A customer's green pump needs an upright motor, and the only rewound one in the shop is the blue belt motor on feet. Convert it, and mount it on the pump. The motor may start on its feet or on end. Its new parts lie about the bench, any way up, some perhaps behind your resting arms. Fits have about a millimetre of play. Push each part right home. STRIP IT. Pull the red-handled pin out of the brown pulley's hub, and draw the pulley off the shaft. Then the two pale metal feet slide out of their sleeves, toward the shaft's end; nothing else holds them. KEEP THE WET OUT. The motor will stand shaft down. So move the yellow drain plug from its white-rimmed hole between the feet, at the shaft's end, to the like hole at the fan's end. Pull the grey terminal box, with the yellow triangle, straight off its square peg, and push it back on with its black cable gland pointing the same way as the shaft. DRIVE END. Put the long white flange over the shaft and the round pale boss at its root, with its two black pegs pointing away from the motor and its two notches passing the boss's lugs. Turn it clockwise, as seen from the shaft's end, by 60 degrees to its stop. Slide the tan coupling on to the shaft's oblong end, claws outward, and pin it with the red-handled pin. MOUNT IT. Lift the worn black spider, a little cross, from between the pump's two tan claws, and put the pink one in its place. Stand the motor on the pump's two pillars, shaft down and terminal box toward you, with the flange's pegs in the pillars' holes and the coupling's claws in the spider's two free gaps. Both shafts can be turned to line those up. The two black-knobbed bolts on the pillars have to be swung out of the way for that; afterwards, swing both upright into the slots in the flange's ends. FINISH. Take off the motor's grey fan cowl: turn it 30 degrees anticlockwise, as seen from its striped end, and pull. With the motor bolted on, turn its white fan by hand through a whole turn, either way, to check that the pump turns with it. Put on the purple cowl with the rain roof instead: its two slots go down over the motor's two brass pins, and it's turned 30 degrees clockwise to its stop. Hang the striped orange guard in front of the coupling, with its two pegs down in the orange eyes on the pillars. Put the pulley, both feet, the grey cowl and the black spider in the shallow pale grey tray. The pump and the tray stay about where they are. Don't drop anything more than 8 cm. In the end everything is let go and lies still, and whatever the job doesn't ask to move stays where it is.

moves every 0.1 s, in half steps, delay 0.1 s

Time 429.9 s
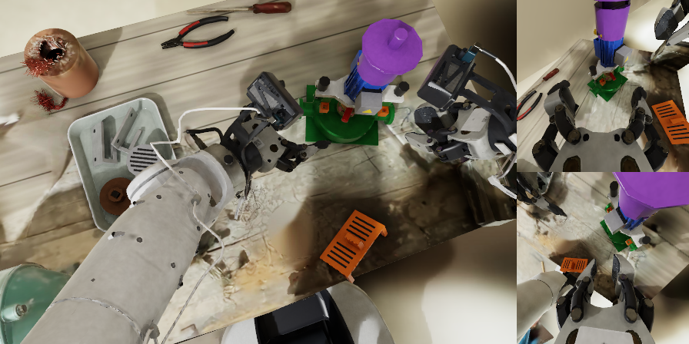C577 R560624289454584528561507579028e659573235 L524629301576530558561500421101e466554210

R476522456495500489500 L467532501493506508500
R475526445495502489500 L464540496492512511500
R470530432494500487500 L454548498490512512500
R480520456496500491500 L469532500493508508500
R486522454498500492500 L485514501
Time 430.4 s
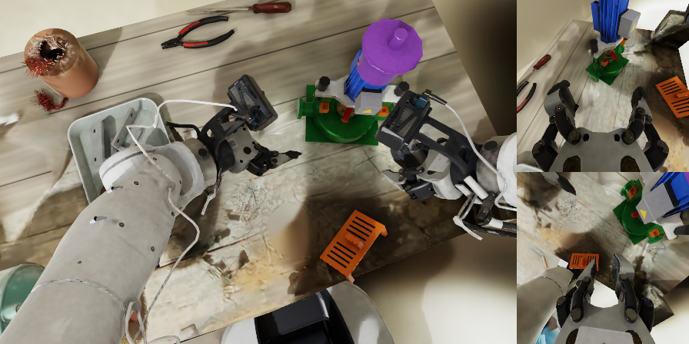C577 R553630277463590524563505578028e653568238 L516639300578540548553499415101e464558212

R487526444500502491500
R484532428500500491500e481498516
R489522452499500494500e487504513
R490524449499498494500
R489528443501502493500
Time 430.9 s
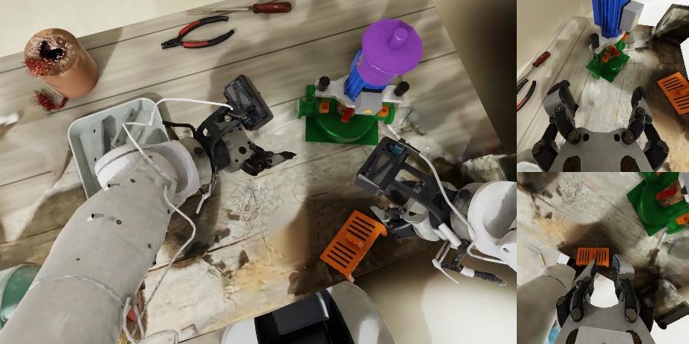C577 R550636264469592524564501576028e649566241 L515640300578541548553499415101e464559212

R489534434500500491500
R492524453499498494500
R495530471
R496536484
R501538484498500496500
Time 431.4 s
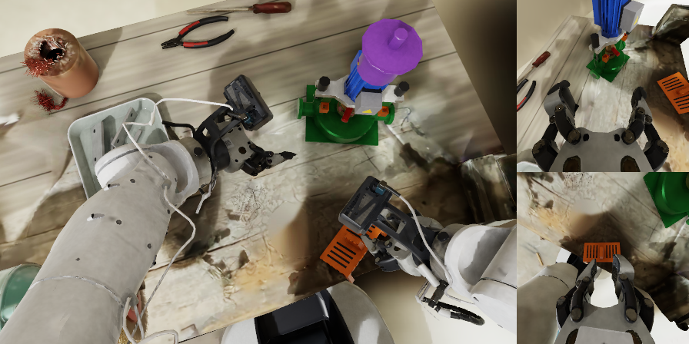C577 R548642254473593525565499576028e644565244 L515640300578541548553499415101e464559212

R501530488e481490507
R500524491e483486502
R502518495
R502516495
R501516493
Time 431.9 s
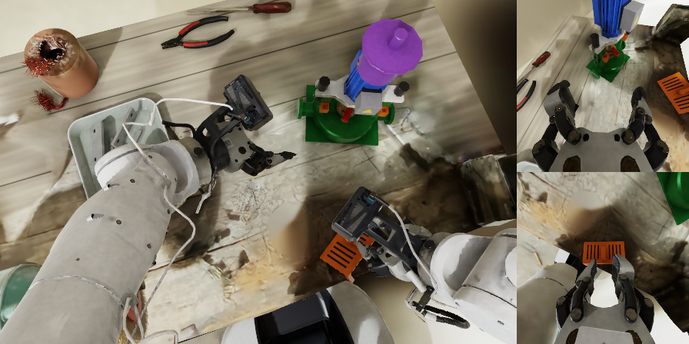C577 R548648252474593525565498576028e641564245 L514640300578541548553499415101e464559212

R501516493e485488501
R501516493501500497500e482482500
R501510497
R502506499
hold
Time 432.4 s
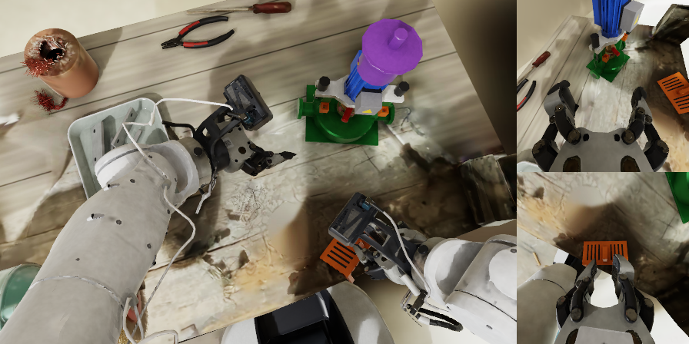C577 R548651251474593525565497576028e639563246 L514640300578541548553499415101e464559212

hold
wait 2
R498518501
R496532502499500498500
R500538500
R499522503
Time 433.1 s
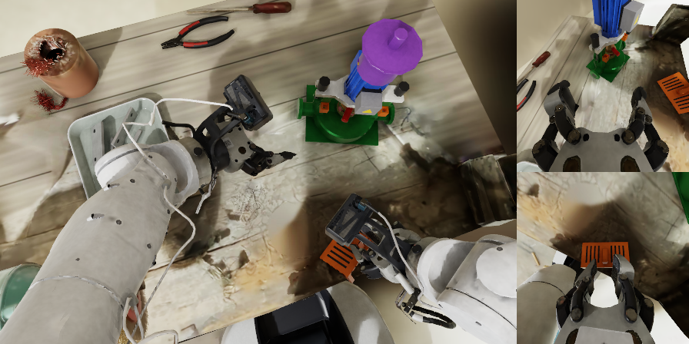C577 R547655251475593525565497576028e637564248 L514640300578541548553499415101e464559212

R500518500e482486500
R497516504e479480499
R500516504
R500514504499500498500
R500514500
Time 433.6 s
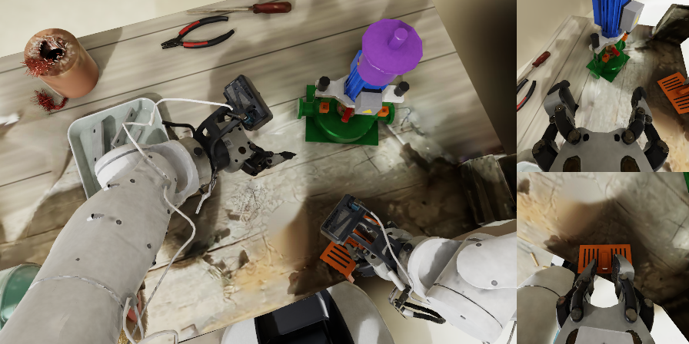C577 R547660252475594525565497576028e633563249 L514640300578541548553499415101e464559212

R498514501
R498514501e479486499
R499510503e479480495
R500502504501500497473
R500500504500500500473
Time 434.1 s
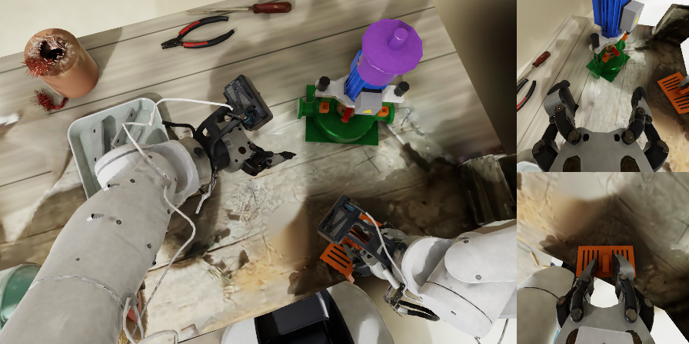C577 R547663252476594524565497576022e630561249 L514640300578541548553499415101e464559212

R499498503500500500484
R501498502500502500490
R500498500500500500490
R498498501500500500490
hold
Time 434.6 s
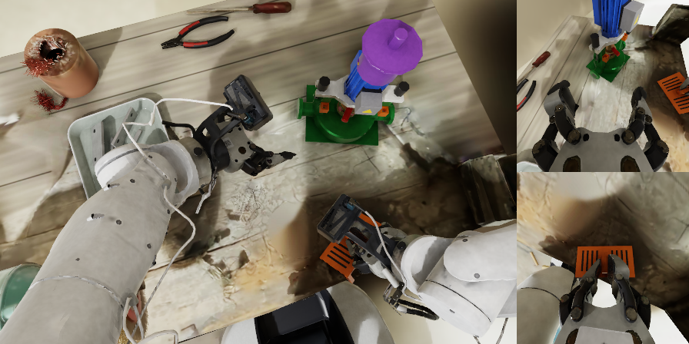C577 R547663252476594524565497576011e630560248 L514640300578541548553499415101e464559212

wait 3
R500464504508486494490
R501430506514472488490
R496432518519466488490
R497456521519468488490
R499476521517468485490
R501484520516468483490
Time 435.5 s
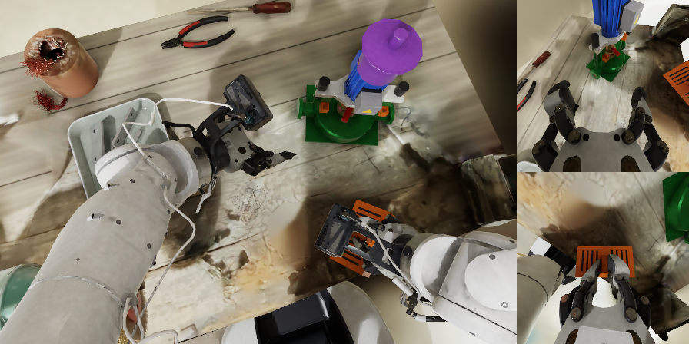C577 R547652254479593529543482589011e628550241 L514640300578541548553499415101e464559212

R502492521516468483490
R502496521516468483490e483488493
R501498520514468484490e483492497
R497498517513468485490
R501500520513468482490
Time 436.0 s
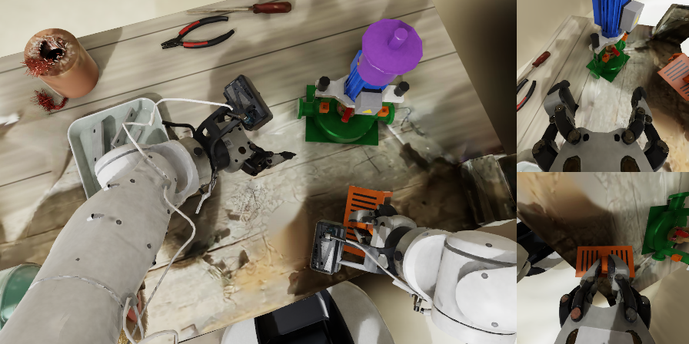C577 R547650258483592536511466593011e623545238 L514640300578541548553499415101e464559212

R502498521513468482490
R502498521513468480490
R502498521513468480490
R501498520513468480490
R501498520513470480490e483498502
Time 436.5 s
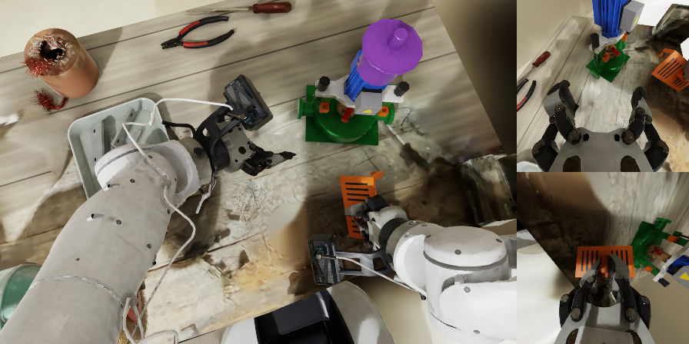C577 R548650263487590541476457587011e617542236 L514640300578541548553499415101e464559212

R501498520513470480490e484500504
R499502516510468479490
R500502518509468478490
R501500520509470478490
R501500520510470479490
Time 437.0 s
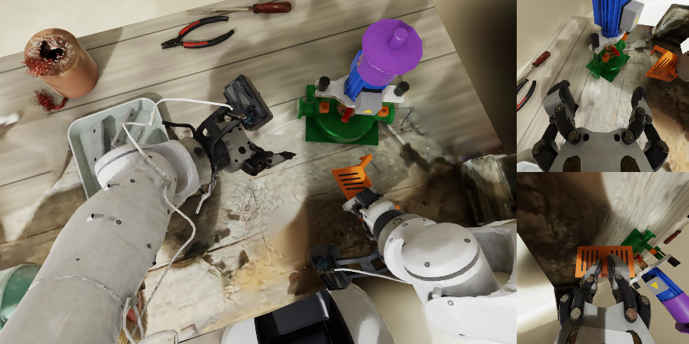C577 R548650268491588547445456571011e612541235 L514640300578541548553499415101e464559212

R501500520510470479490
R501498520507470479490
R500498518506470477490e489504505
R499498521508470476490e488506508
R497502517506468477490
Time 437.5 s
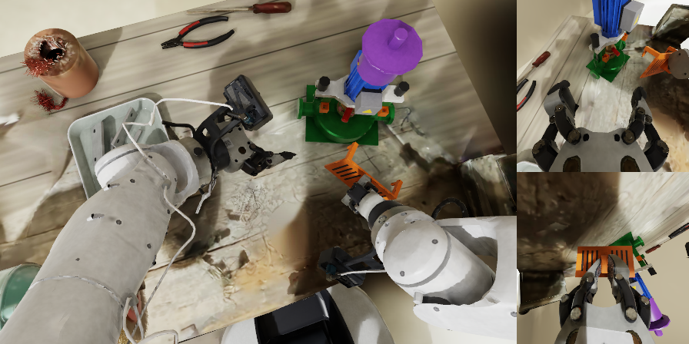C577 R548649273495585552420466549011e607541235 L514640300578541548553499415101e464559212

R498502519506470477490
R501502520506470477490
R502502526505470475490
R504502530505472475490
R503504546504476478490
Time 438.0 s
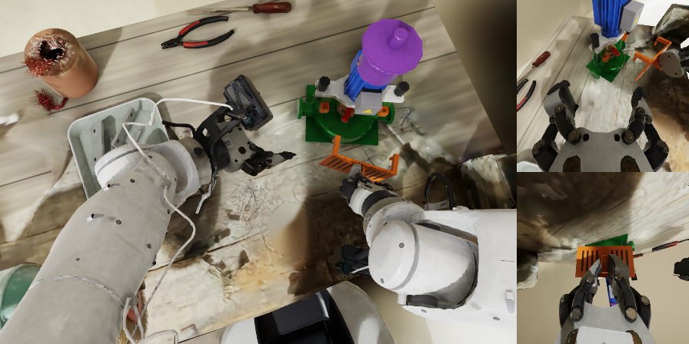C577 R548649279498583556404483521011e604542236 L514640300578541548553499415101e464559212

R504506552503480483490
R505506545501488488490
R506506535499494494490e488500499
R505504531500496496490e482494491
R506500530
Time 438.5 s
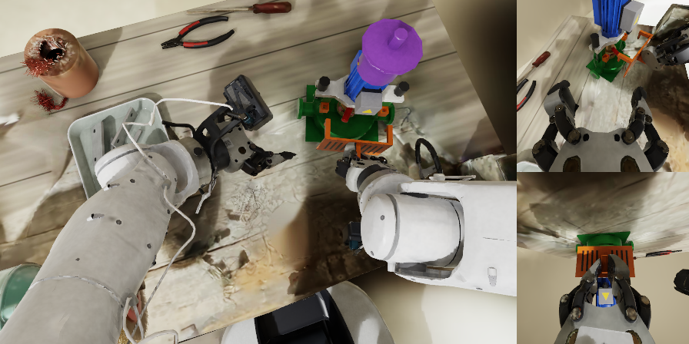C577 R549650290500582557400495507011e603544239 L514640300578541548553499415101e464559212

R504500525
R503502519499498498490
R504502516e479490484
R504504513e471486479
R506498517503500496490
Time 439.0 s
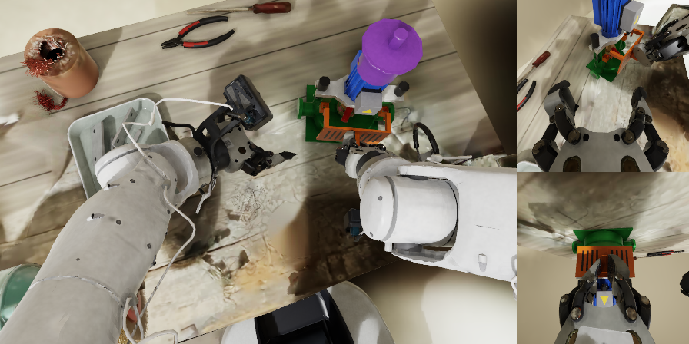C577 R549650295500582557400496506011e600544238 L514640300578541548553499415101e464559212

R504498518503498496490
R502500513
R504502503e487496491
Re488494490
hold
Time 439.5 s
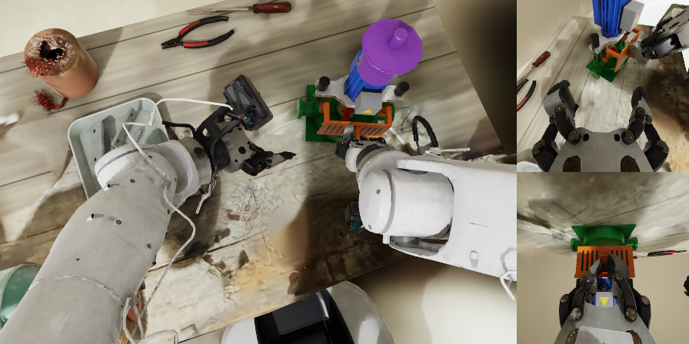C577 R549650297500582558400497505011e597543236 L514640300578541548553499415101e464559212

hold
hold
R503502505
R503502510
R504500512497502499490
R503502510e485498492
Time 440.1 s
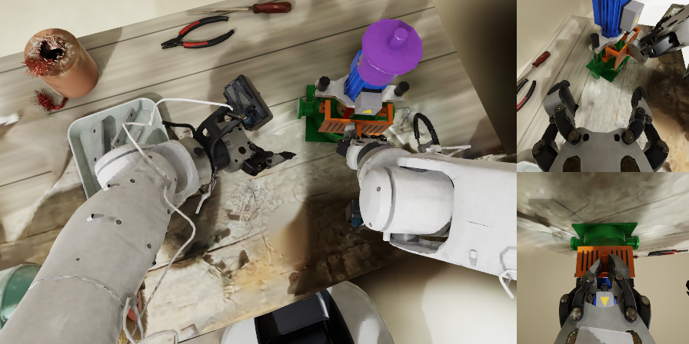C577 R550650298501582558400498505011e596542236 L514640300578541548553499415101e464559212

R502504508e481496489
R503504505
R501508502
R500512500
R500514500
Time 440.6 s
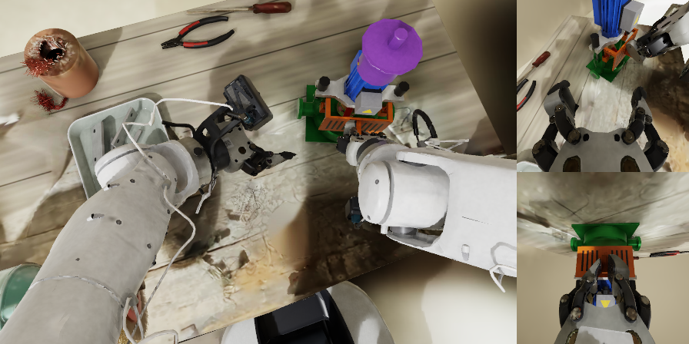C577 R550651299501582557400498505011e594542235 L514640300578541548553499415101e464559212

R500510500
R500506500e489500496
Re491498496
hold
hold
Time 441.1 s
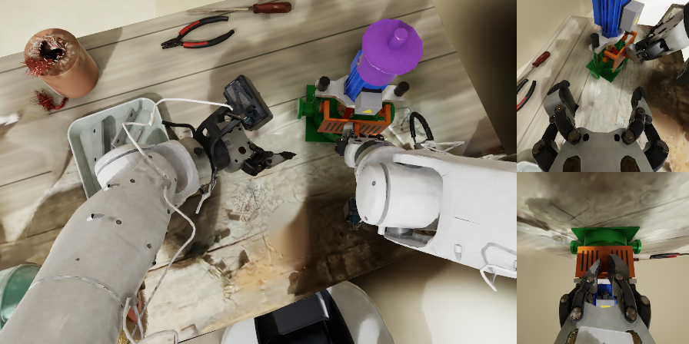C577 R550653299501582557400498505011e592543235 L514640300578541548553499415101e464559212

hold
R501504502
R501510502
R501514502503500501490
R500510500
R502506499
hold
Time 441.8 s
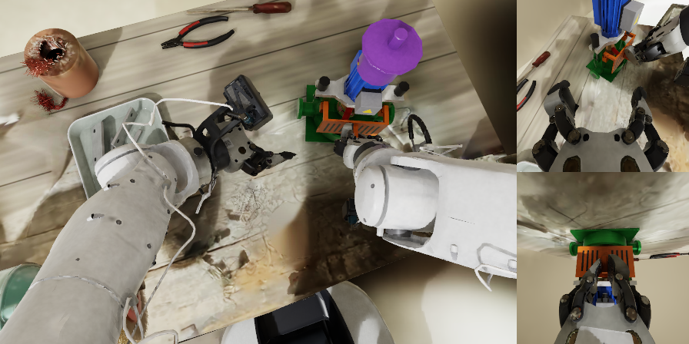C577 R550654299501581558400497506012e591543236 L514640300578541548553499415101e464559212

hold
R502504499
R502504499499500498490
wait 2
R500502500499500498520
R500502500499500498520
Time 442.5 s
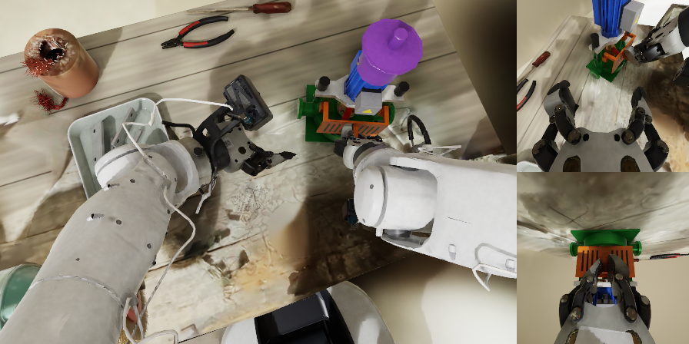C577 R550655299501582558400498506013e591544236 L514640300578541548553499415101e464559212

R500500500500500500516
hold
hold
hold
hold
R498486479500500500531
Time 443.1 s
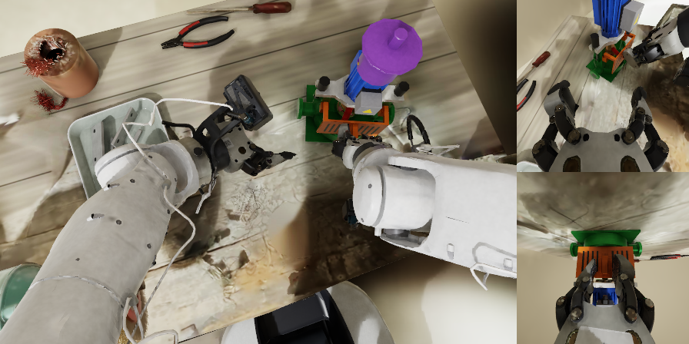C577 R550655299502582558400498506030e591543235 L514640300578541548553499415101e464559212

R497474459500500500531
R494468447500500500520
R494466447
R494466447
R495466449
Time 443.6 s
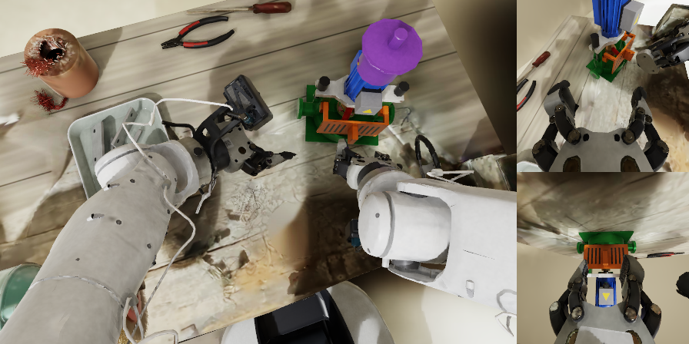C577 R549649289502582557400498507060e593538229 L514640300578541548553499415101e464559212

R495466449
R495466449
R495480469
R497492490e496492482
Re493496490
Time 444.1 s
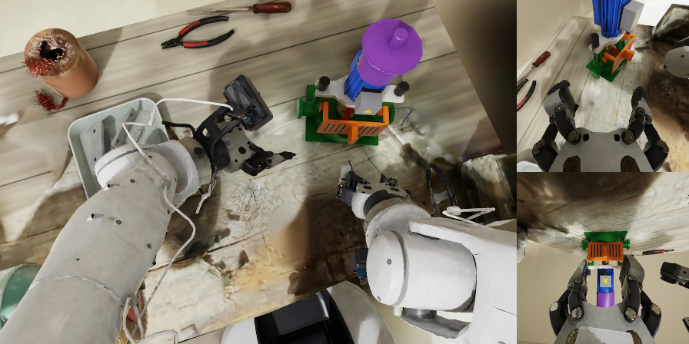C577 R548642279502582558400498506060e595533221 L514640300578541548553499415101e464559212

hold
hold
hold
hold
hold
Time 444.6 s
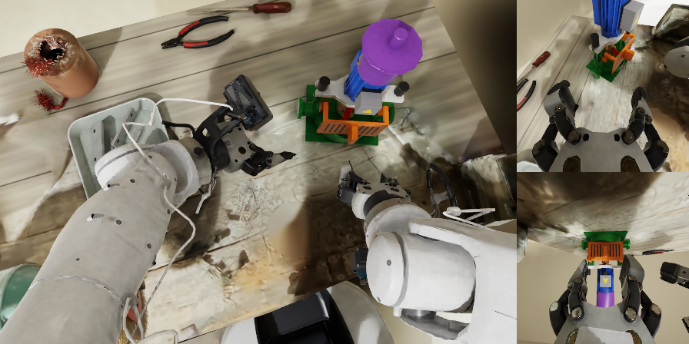C577 R549642279502582558400498506060e594533219 L514640300578541548553499415101e464559212

hold
hold
hold
hold
hold
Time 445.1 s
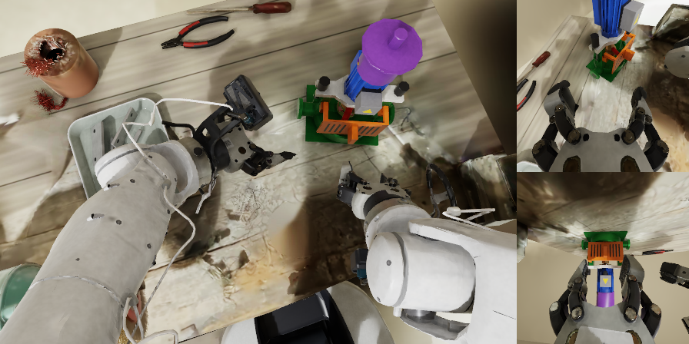C577 R549642279502582558400498506060e594533219 L514640300578541548553499415101e464559212

hold
hold
hold
hold
hold
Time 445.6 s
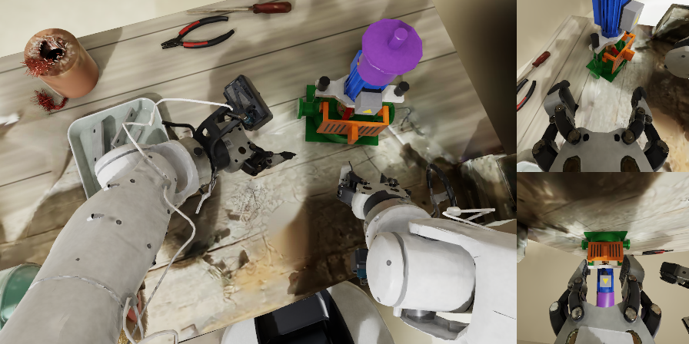C577 R549642279502582558400498506060e594533219 L514640300578541548553499415101e464559212

done
